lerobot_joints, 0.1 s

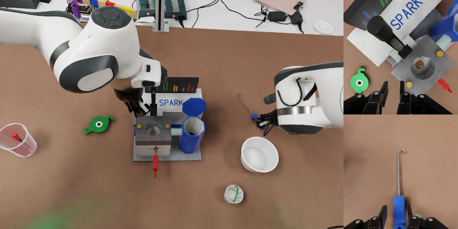R joints 69 23 -45 -143 117 162 -110, 469 -388 30, 41 23 -88, 46 -89 -1, 37. L joints -16 13 -36 -117 9 129 -11, 380 76 208, 3 -5 -100, -70 -72 2, 24. Camera 12 5 848, 49 -5 -87, 1 -100 7
{"right_j1.pos": 69.4, "right_j2.pos": 22.9, "right_j3.pos": -45.4, "right_j4.pos": -143.3, "right_j5.pos": 116.7, "right_j6.pos": 162.3, "right_j7.pos": -110.1, "right_grip.pos": 42, "left_j1.pos": -15.8, "left_j2.pos": 12.8, "left_j3.pos": -35.8, "left_j4.pos": -117.1, "left_j5.pos": 9.0, "left_j6.pos": 129.3, "left_j7.pos": -11.3, "left_grip.pos": 27}

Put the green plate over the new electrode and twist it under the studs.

{"right_j1.pos": 69.1, "right_j2.pos": 26.6, "right_j3.pos": -45.3, "right_j4.pos": -141.6, "right_j5.pos": 120.8, "right_j6.pos": 160.3, "right_j7.pos": -113.0, "right_grip.pos": 42, "left_j1.pos": -10.0, "left_j2.pos": 5.5, "left_j3.pos": -33.7, "left_j4.pos": -133.1, "left_j5.pos": 6.2, "left_j6.pos": 143.2, "left_j7.pos": -9.6, "left_grip.pos": 27}
